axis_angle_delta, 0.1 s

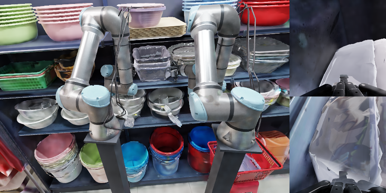R 592 -7 67, 75 59 -31, 24 20 95, 0. L 565 240 67, 81 -44 -38, 33 -18 93, 0. Camera -559 -4 559, 83 14 -53, 13 -99 -6

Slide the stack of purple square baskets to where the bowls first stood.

right position: -0.6 5.6 -0.1; rotation: 0.24 0.10 0.97 0.6
left position: -0.7 4.8 0.1; rotation: -0.20 -0.51 -0.84 0.3; gripper: 0.0
